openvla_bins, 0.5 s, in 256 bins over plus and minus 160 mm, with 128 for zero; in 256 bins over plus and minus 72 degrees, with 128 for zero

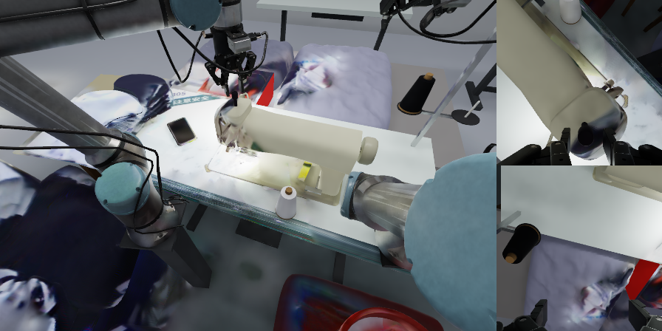R 371 -338 546, 8 16 98, -100 -4 9, 88. L -41 -219 655, 5 63 78, -91 35 -23, 40. Camera 664, -5 -62 -78

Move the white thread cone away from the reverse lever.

128 128 128 128 128 128 255 157 202 73 129 144 148 233
